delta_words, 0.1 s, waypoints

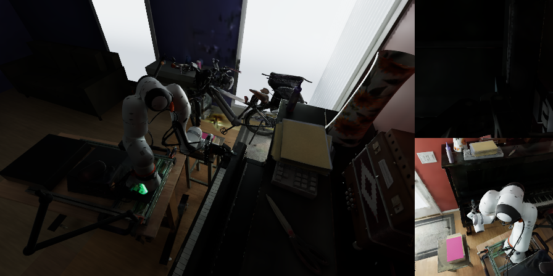R 170 872 736, 93 2 -37, -2 100 0, 23. Camera 1102, 0 70 71, 100 0 0

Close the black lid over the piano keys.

R left 6 down 5 tipaway 1 close 10
